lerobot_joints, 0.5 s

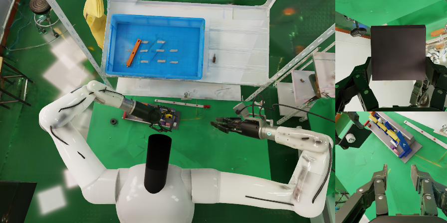R joints 66 13 -15 79 -37 -95 57, 287 -285 396, 35 63 -69, 56 -74 -38, 36. L joints -139 56 129 -77 2 64 -151, 291 -81 335, -22 -84 -50, 89 -38 24, 77. Camera 40 -42 1347, 30 -1 -95, -1 -100 1
{"right_j1.pos": 65.9, "right_j2.pos": 13.3, "right_j3.pos": -15.4, "right_j4.pos": 79.0, "right_j5.pos": -37.4, "right_j6.pos": -94.9, "right_j7.pos": 56.7, "right_grip.pos": 38, "left_j1.pos": -139.2, "left_j2.pos": 56.2, "left_j3.pos": 129.0, "left_j4.pos": -76.6, "left_j5.pos": 2.2, "left_j6.pos": 63.7, "left_j7.pos": -151.4, "left_grip.pos": 80}

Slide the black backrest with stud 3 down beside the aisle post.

{"right_j1.pos": 8.4, "right_j2.pos": 55.9, "right_j3.pos": 12.4, "right_j4.pos": 67.9, "right_j5.pos": -11.4, "right_j6.pos": -87.8, "right_j7.pos": 83.0, "right_grip.pos": 39, "left_j1.pos": -139.0, "left_j2.pos": 62.6, "left_j3.pos": 127.9, "left_j4.pos": -72.8, "left_j5.pos": 0.3, "left_j6.pos": 58.9, "left_j7.pos": -154.0, "left_grip.pos": 38}
